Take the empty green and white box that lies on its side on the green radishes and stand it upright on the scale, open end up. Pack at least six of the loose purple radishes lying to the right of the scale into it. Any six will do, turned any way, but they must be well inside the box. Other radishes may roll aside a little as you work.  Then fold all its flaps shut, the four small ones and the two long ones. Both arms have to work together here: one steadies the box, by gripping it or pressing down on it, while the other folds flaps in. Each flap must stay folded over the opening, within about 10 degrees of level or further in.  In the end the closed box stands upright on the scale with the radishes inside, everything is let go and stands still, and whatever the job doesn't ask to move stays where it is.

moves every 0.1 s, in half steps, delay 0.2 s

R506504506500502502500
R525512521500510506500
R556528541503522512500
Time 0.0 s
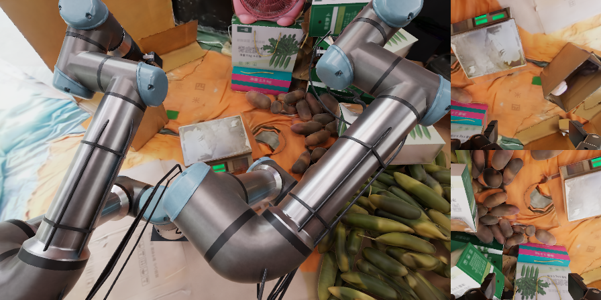C562 R574634390501588548400499503087 L432638393501590544400500503088

R592550567503536518500
R629576589505550526500
R660604605506562534500
R687632611508574542500
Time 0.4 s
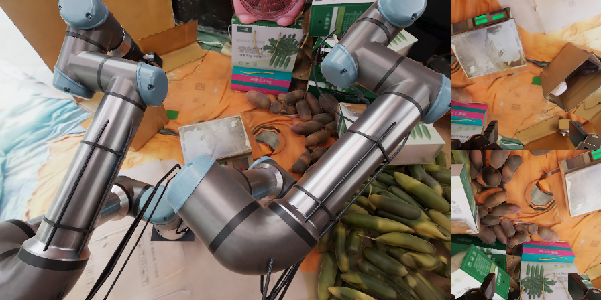C562 R579637395501588548401495511087 L432638393501590544400500503088

R651610587506560534500
R663632583508566538500
R671654576508572542500
R689686573511584547500
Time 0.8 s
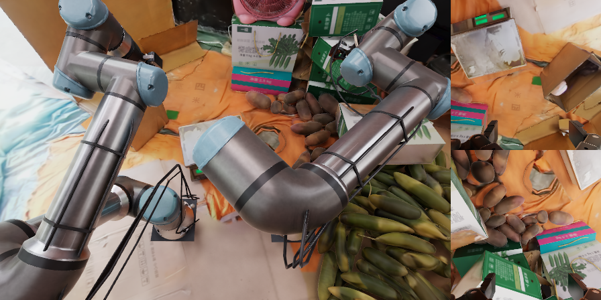C562 R599650407502586550409481536087 L432638393501590544400500503088

R649654554508568538500
R651672543508572542500
R646686530511574543500
R647706520511580549500
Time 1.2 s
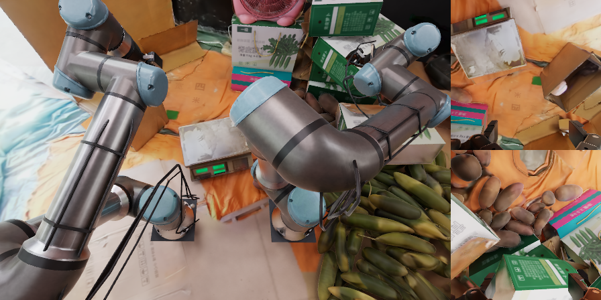C562 R620668416503585553428465560087 L432638393501590544400500503088

R613666512510564539500
R602670500510566539500
R590666493510564537500
R581666485510564539500
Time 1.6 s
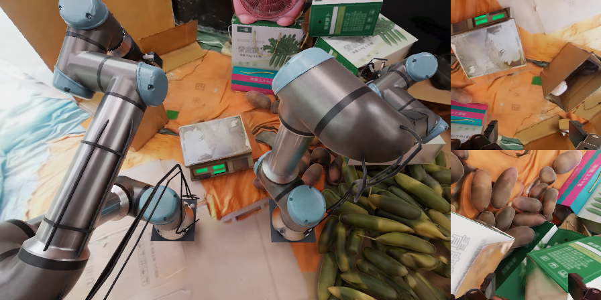C562 R636690419504583555457451576087 L432638393501590544400500503088

R571656482510560537500
R555634481508550532500
R539600484505538524500
R523566487503524516500
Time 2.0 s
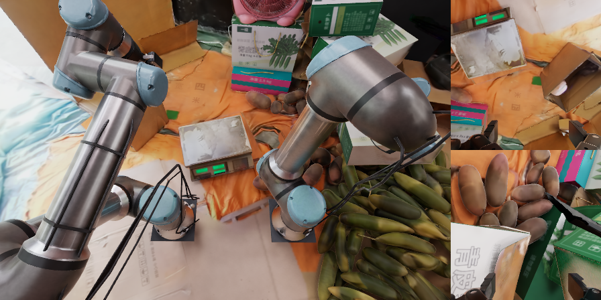C562 R646710418506582558486444581087 L432638393501590544400500503088

R512538491503514510500
R506520496502508506500
R502510498
R502504500
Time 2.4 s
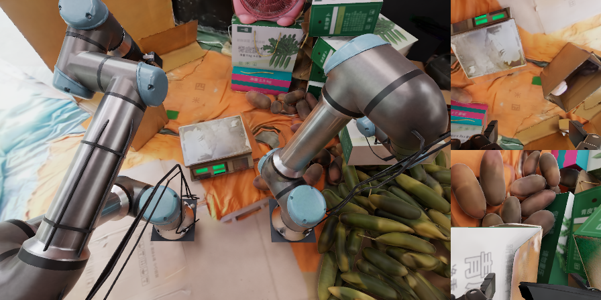C562 R650719416507581558500442581087 L432638393501590544400500503088

hold
hold
hold
hold
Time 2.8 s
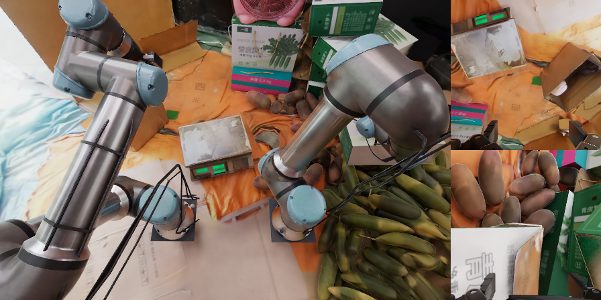C562 R650720416507581559502441581087 L432638393501590544400500503088

hold
R500512502500498498460
R500524504500498498460
R500524506500498498460
R500532508
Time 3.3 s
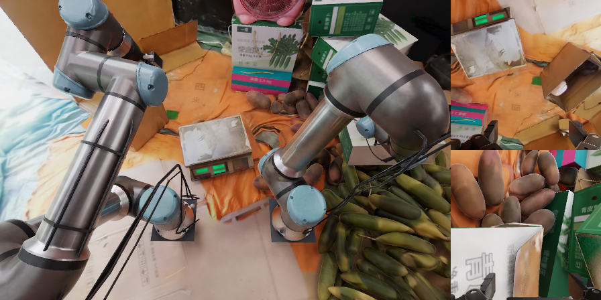C562 R650720416507581559502441581087 L432638393501590544400500503088

R502536508498500500466
R502532508498500500482
R503534512498500500493
R505534518500500500493
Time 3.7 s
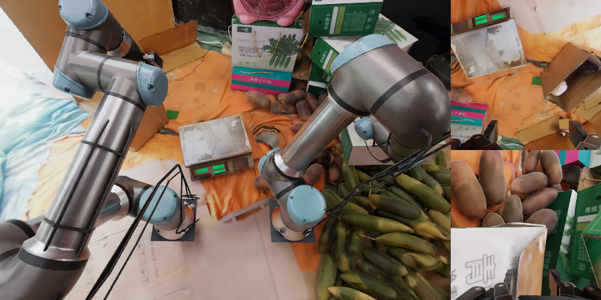C562 R651724417507581559502441581047 L432638393501590544400500503088

R503528516
R503522524
R504518530
R504512528
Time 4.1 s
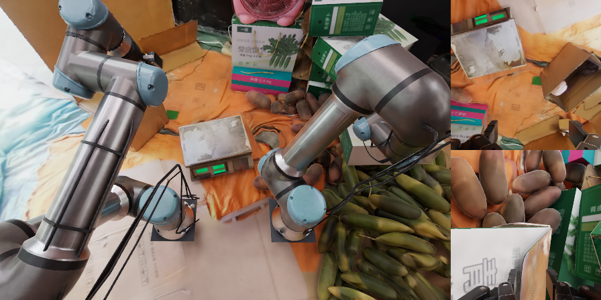C562 R651728418506581558502441581040 L432638393501590544400500503088

R504510534
R506508538
R506506534
R518494531
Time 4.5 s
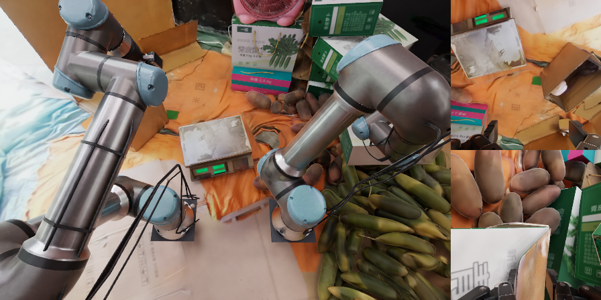C562 R651730422506581559502441581040 L432638393501590544400500503088

R532484528
R539478522
R545478517
R547480513
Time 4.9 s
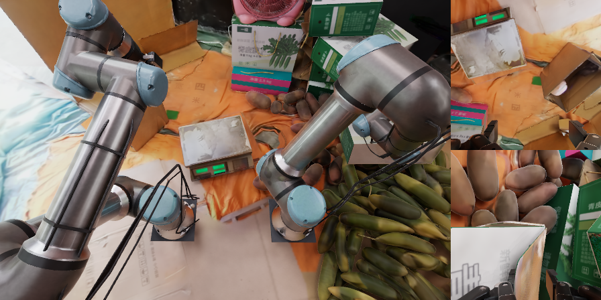C562 R653730425506581559502441581040 L432638393501590544400500503088

R537484508
R538490506
R538494504
R544498503
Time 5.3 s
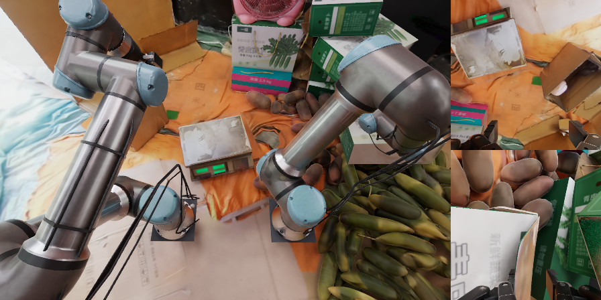C562 R658727427506581559502441581040 L432638393501590544400500503088

R536500502
R538502502
R540504502
R544504501
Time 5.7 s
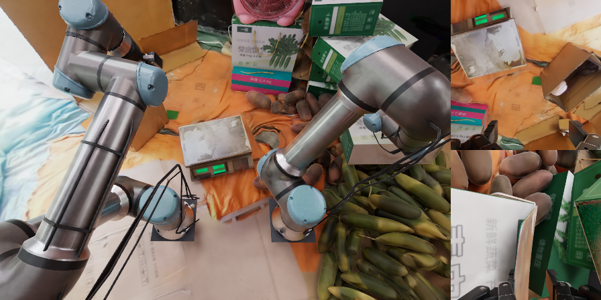C562 R663727428506581559502441581040 L432638393501590544400500503088

R536504500
R538504500
R540504500
R544504499
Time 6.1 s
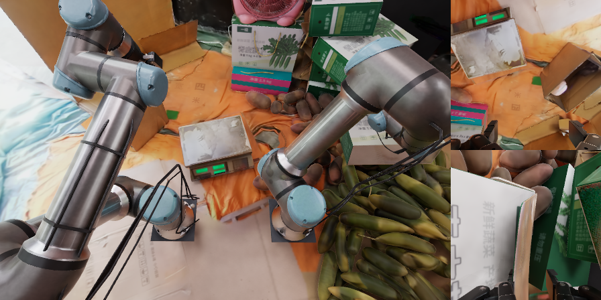C562 R668727428506581559502441581040 L432638393501590544400500503088

R536504500
R538504500
R538504502
R542504502
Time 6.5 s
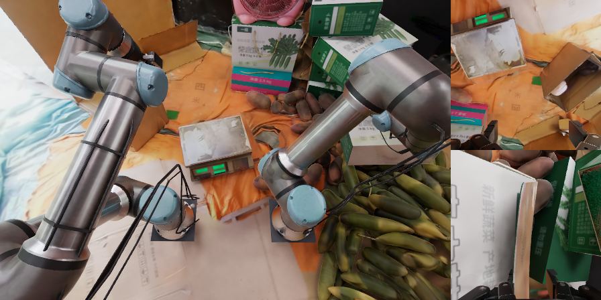C562 R672728428506581559502441581040 L432638393501590544400500503088

R536504502
R538504502
R540504500
R544504499
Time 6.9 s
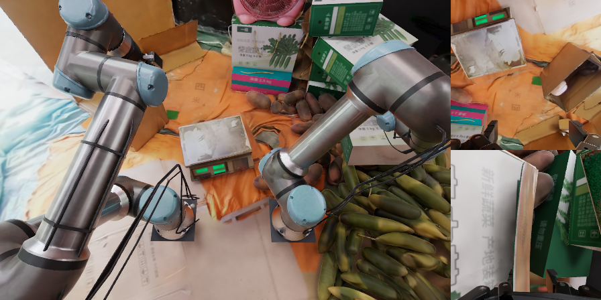C562 R677729428506581559502441581040 L432638393501590544400500503088

R536504500
R526502501500500500460
R516502501500500500460
R508502502500500500460
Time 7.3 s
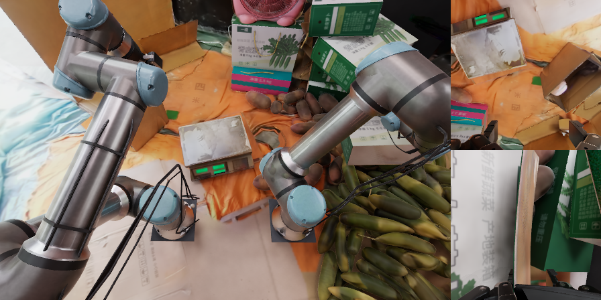C562 R681729428506581559502441581040 L432638393501590544400500503088

R504502502
R502500502500500500474
R502500502500500500489
R497474486500498500495
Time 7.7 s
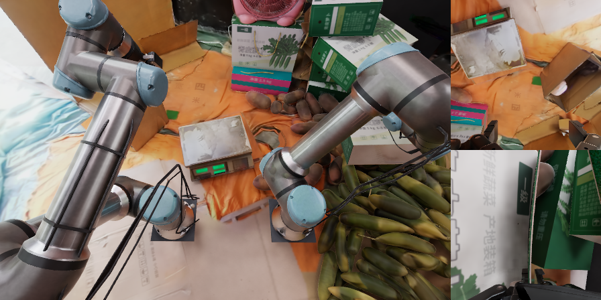C562 R683729428506581559502441581008 L432638393501590544400500503088

R492450472500498500495
R487412447500496500495
R480384425
R477366405500496498495
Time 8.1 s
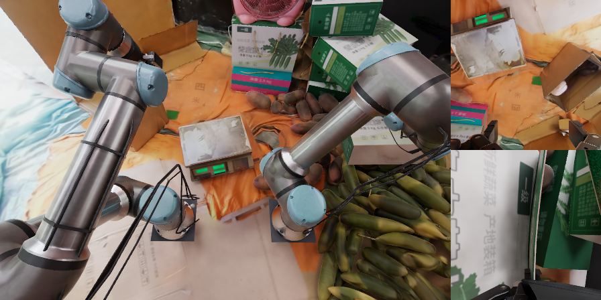C562 R683727427506581559502441581005 L432638393501590544400500503088

R474356393
R479388413
R479390409500496498495
R479390405
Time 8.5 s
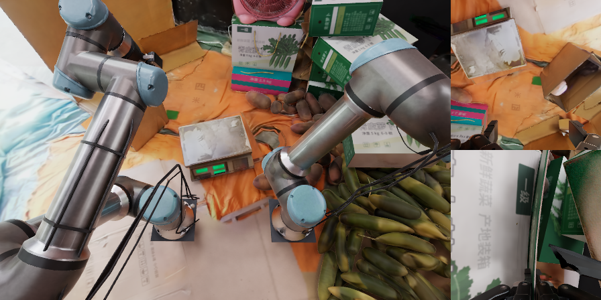C562 R681712417505581559500441581005 L432638393501590544400500503088

R478394403500494498495
R478398403
R478398391
R477396381500496498495
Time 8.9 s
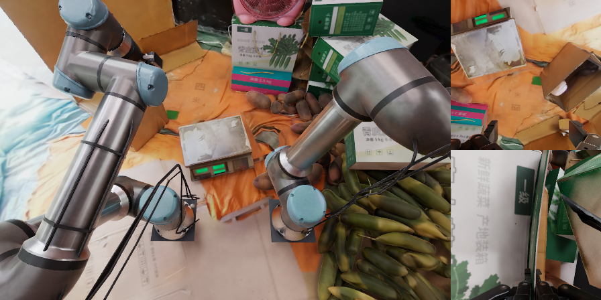C562 R679699405505581559498441581004 L432638393501590544400500503088

R478392367
R480388359
R484414389
R486410391
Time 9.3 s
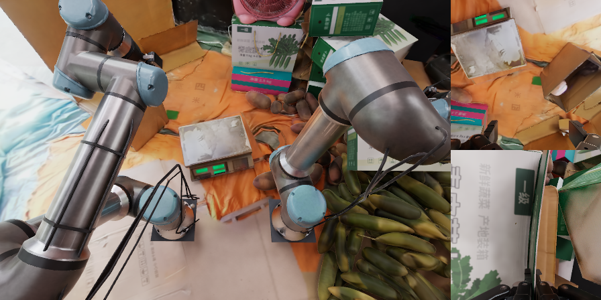C562 R676687392505581559497441581004 L432638393501590544400500503088

R490402392
R491390412
R490382432
R462378464
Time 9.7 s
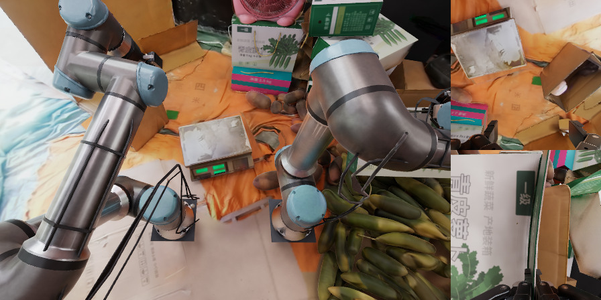C562 R675676378504581559497441581004 L432638393501590544400500503088

R435376490
R400380508
R373386519
R355390528
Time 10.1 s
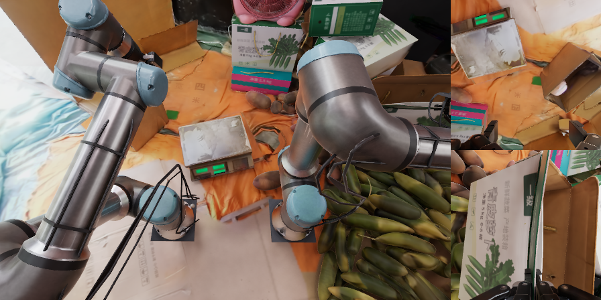C562 R671661372504581559496441581004 L432638393501590544400500503088

R383418523
R377420525
R373422525
R359414528
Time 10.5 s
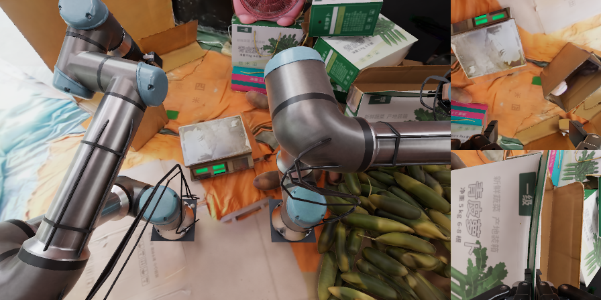C562 R657648374505581559496441581004 L432638393501590544400500503088

R349406529
R381426523
R377422523
R373420523
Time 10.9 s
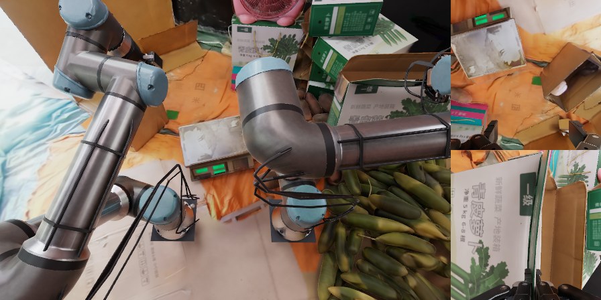C562 R641638378504581559496441581004 L432638393501590544400500503088

R361412526
R349404529
R381424523
R377422523
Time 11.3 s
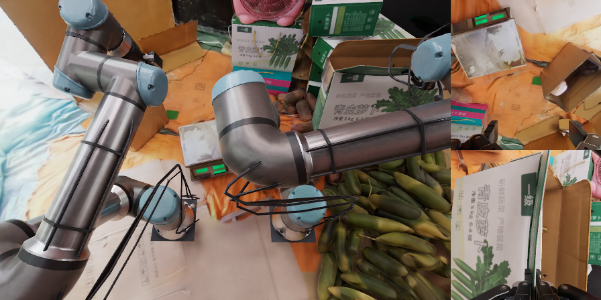C562 R626629381504581559496441581004 L432638393501590544400500503088

R373420523
R361412526
R365414526
R373420523
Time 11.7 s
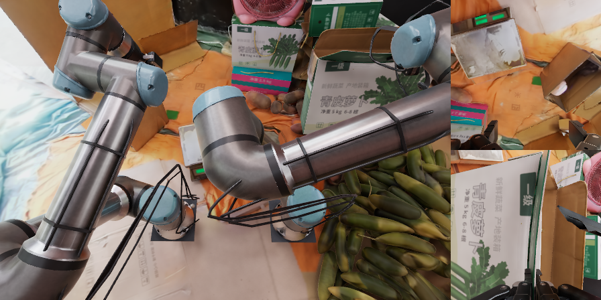C562 R611619384504581559496441581004 L432638393501590544400500503088

R407442515
R438462510
R464478504
R482490501
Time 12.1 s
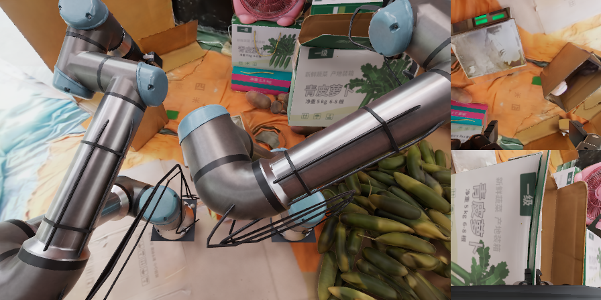C562 R596610387504581559496441581004 L432638393501590544400500503088

R490494501
R494498500
hold
hold
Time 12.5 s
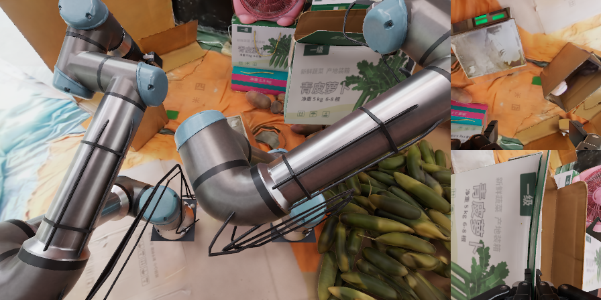C562 R593608387504581559496441581004 L432638393501590544400500503088

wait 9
R500502502500498500495
R497508510498496500495
R489520521496496502495
R478534537494494502495
R467550552490492505495
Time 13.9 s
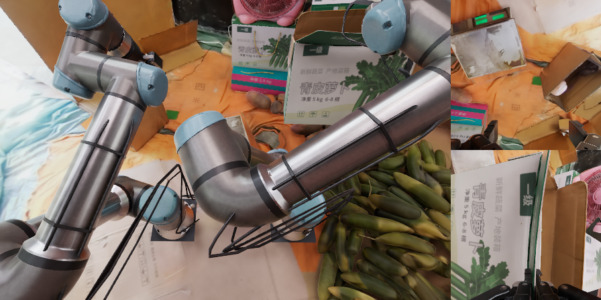C562 R593608388504581559496441581004 L432638393501590544400500503088

R452564569488492505495
R433578586488490505495
R412590599488490503495
R388602611488490501495
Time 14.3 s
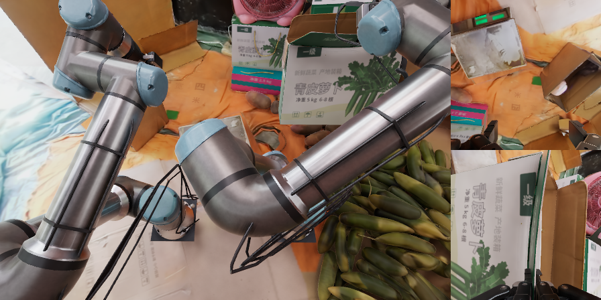C562 R589613393501583556494444583004 L432638393501590544400500503088

R360610616490488501495
R332618618492490498495
R304622613494490498495
R341594585496492498495
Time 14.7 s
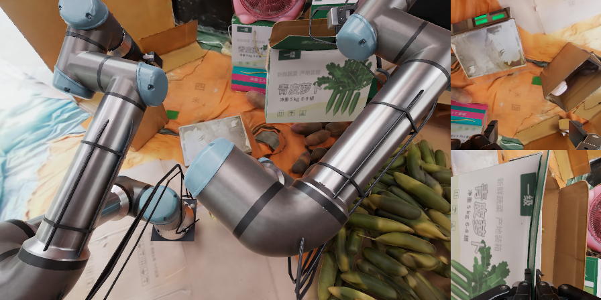C562 R577625406498586552491448585004 L432638393501590544400500503088

R320596574498492498495
R299598562502492500495
R268608549504492500495
R310586535504494500495
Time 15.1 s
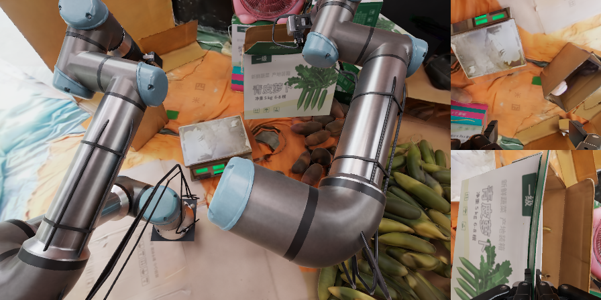C562 R557638418496587550487450586004 L432638393501590544400500503088

R295586518506494502495
R286586500508496504495
R271588483510496505495
R262590468510494505495
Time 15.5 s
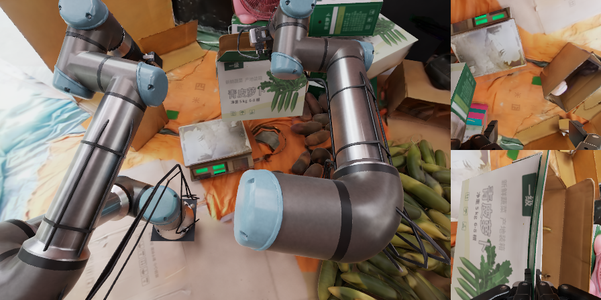C562 R532650423495586551485449585004 L432638393501590544400500503088

R271584451512494507495
R290576442510494507495
R320564438510496507495
R357550444508496508495
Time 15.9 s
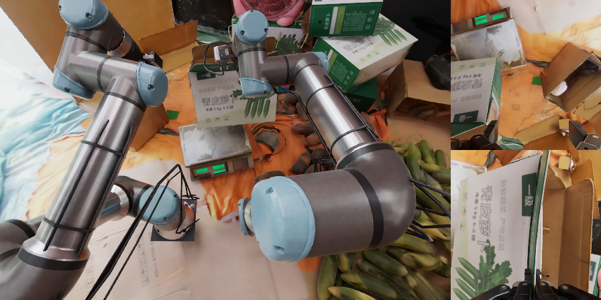C562 R504660421492584554484445582004 L432638393501590544400500503088

R395534456506498506495
R434522470504498504495
R463512482
R481506489
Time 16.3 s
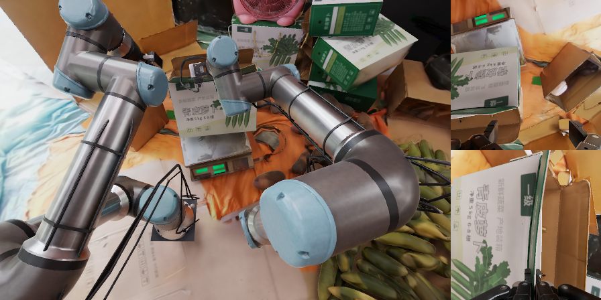C562 R486667414488582557484442580004 L432638393501590544400500503088

R492502494
R496500498
hold
hold
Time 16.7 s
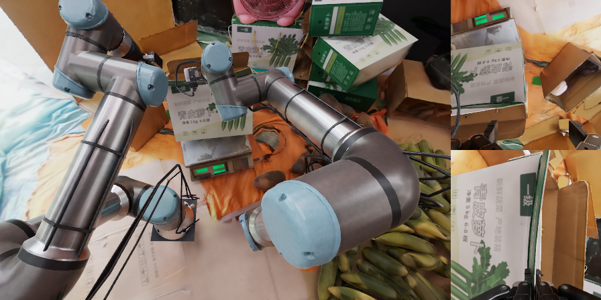C562 R482668412488581557484442579004 L432638393501590544400500503088

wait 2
R500510500
R500522500
R500534498
R500544498
R500548498
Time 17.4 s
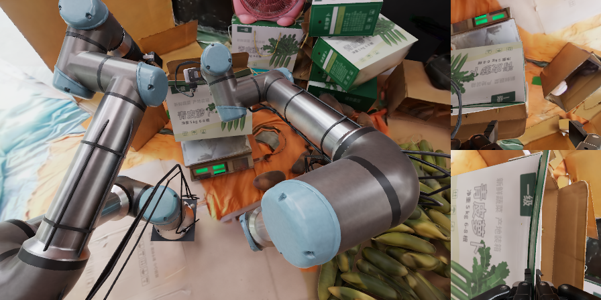C562 R482669412488581557484441579004 L432638393501590544400500503088

R500540498
R501530486
R503518474
R502512464
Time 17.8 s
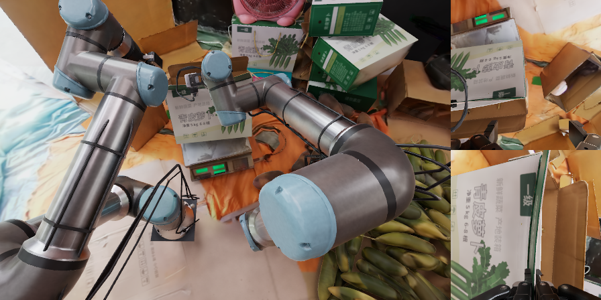C562 R482674412488581557484441579004 L432638393501590544400500503088

R504506458
R503504456
R503504454500500498495
R503504452
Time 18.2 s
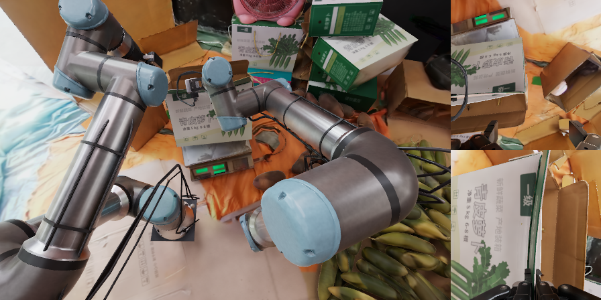C562 R482676408488581557484441579004 L432638393501590544400500503088

R503506450
R503506450
R503508452
R503508452500500498495
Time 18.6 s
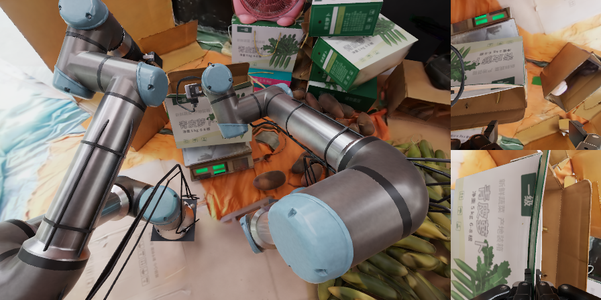C562 R483676403488581558484441579004 L432638393501590544400500503088

R503510450
R503510450
R505512448
R505512452500498498495
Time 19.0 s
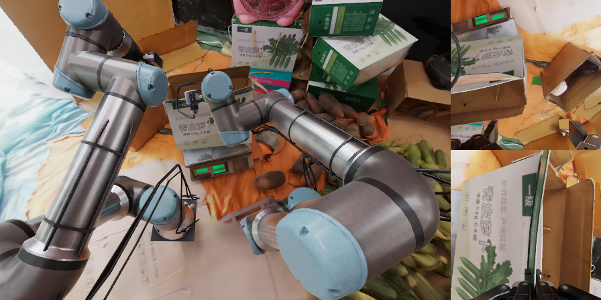C562 R483677397489581558484441579004 L432638393501590544400500503088

R503512452
R503514452
R503514452500500496495
R503514452
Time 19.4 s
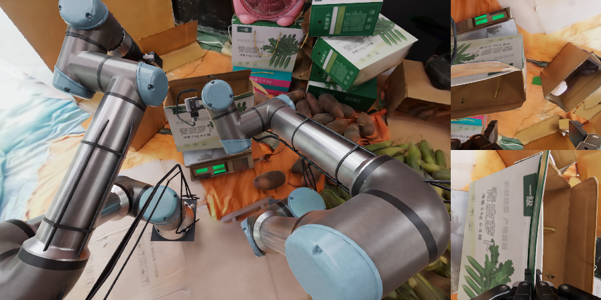C562 R483678392489581558483441579004 L432638393501590544400500503088

R503514454
R503516454
R505518454
R505520454
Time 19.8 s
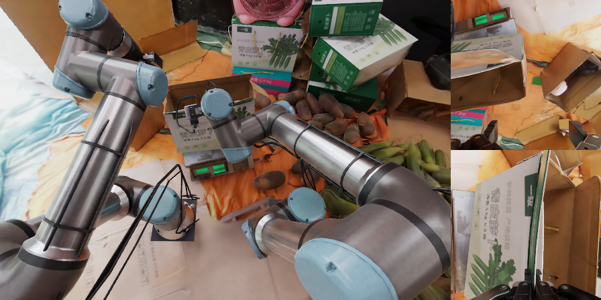C562 R484679386490581558482441579004 L432638393501590544400500503088

R505520452
R503520456
R502516466
R501510478
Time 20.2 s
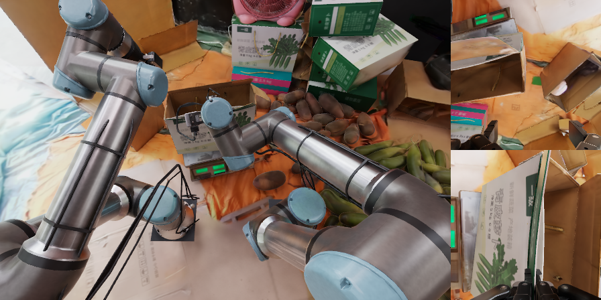C562 R484681381490581558482441579004 L432638393501590544400500503088

R501506486500500498525
R502502492500500498525
R502500494500500498525
R502498496500500498525
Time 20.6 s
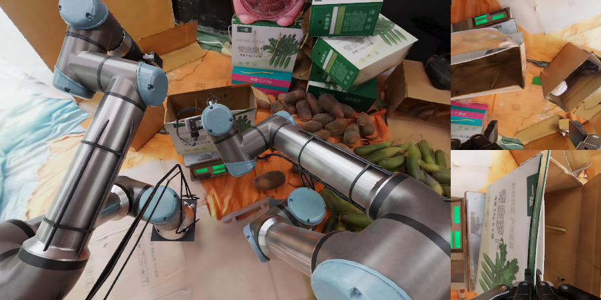C562 R484683378490581558482441579004 L432638393501590544400500503088

R503476480500500500514
R504454466
R526420456498502502540
R545394449496502502540
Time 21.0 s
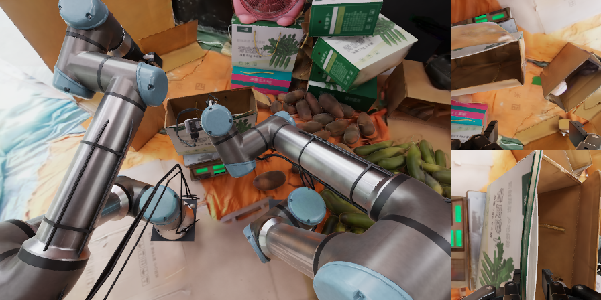C562 R485682376491581558482441579029 L432638393501590544400500503088

R578380461494506502540
R603374472492508504540
R621374483490510507540
R632374490488510507529
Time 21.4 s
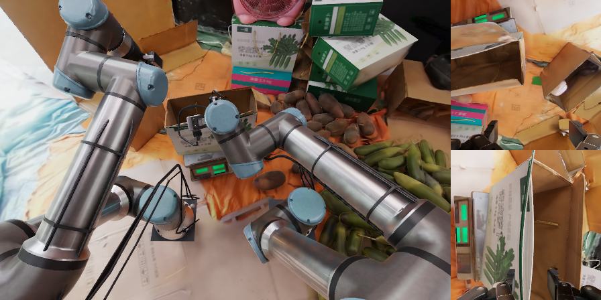C562 R489671371491582557483442580051 L432638393501590544400500503088

R636376494488512507518
R604406496492508506518
R604406496492508506506
R592414497492508506500
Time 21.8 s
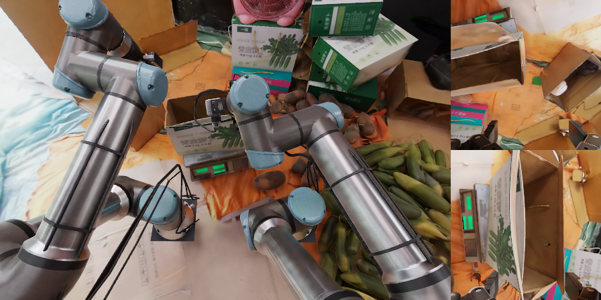C562 R505656370492584554488446583084 L432638393501590544400500503088

R590416499492508504500
R568436498494506504500
R546456497
R526474499
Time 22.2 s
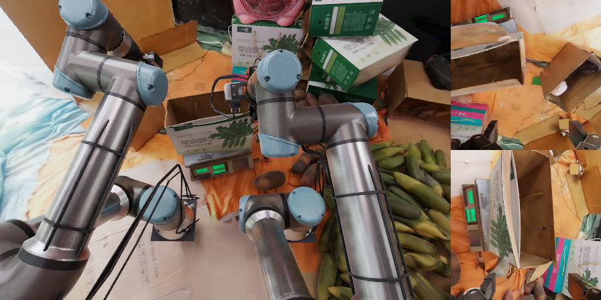C562 R517646370492586551492448585087 L432638393501590544400500503088

R512486499
R504492500
R502496500
hold
